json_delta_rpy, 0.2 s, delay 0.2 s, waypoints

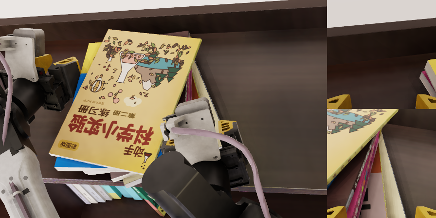R 376 208 449, 90 27 -34, 29 -96 1, 49. L 510 477 450, 92 -15 -36, -15 -99 1, 46. Camera 3 -4 1115, 50 33 -80, 17 -94 -29

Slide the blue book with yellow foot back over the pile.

{"right": {"position": {"x": 0.1, "y": 0.6, "z": 0.7}, "rotation": {"roll": -0.4, "pitch": 0.2, "yaw": 0.3}, "grip": 0.53}, "left": {"position": {"x": 17.4, "y": -18.2, "z": 3.6}, "rotation": {"roll": -0.3, "pitch": -0.5, "yaw": -0.1}}}
